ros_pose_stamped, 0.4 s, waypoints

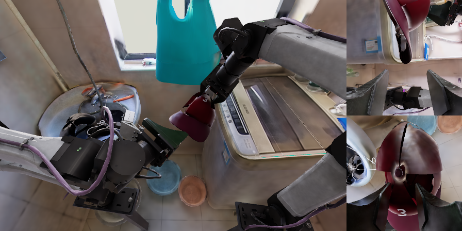R 305 -51 696, 37 25 -90, -44 -80 -40, 39. L 121 35 690, 86 -47 -22, 2 -40 92, 60. Camera -107 5 1034, 68 11 -73, 13 -99 -3
right_pose: {position: {x: 0.3055, y: -0.0505, z: 0.6958}, orientation: {x: -0.938, y: 0.261, z: -0.150, w: 0.173}}
right_gripper: {position: 0.0389}
left_pose: {position: {x: 0.1214, y: 0.0353, z: 0.6898}, orientation: {x: 0.731, y: 0.275, z: 0.408, w: 0.472}}
left_gripper: {position: 0.0601}

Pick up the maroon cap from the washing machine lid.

right_pose: {position: {x: 0.3037, y: -0.0515, z: 0.6949}, orientation: {x: -0.939, y: 0.261, z: -0.147, w: 0.170}}
right_gripper: {position: 0.0000}
left_pose: {position: {x: 0.1702, y: 0.0053, z: 0.6847}, orientation: {x: 0.724, y: 0.304, z: 0.388, w: 0.483}}
